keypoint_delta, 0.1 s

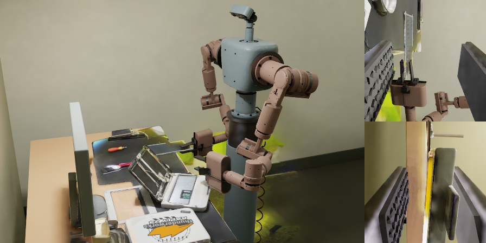R 2 871 1954, -83 1 -56, 0 -100 -1, 25. L 67 751 1541, -57 11 81, -3 -99 11, 43. Camera 873, 0 34 94, 100 0 0

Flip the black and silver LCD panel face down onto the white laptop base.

R498500498500495501500504501 L501501503500502498500493500
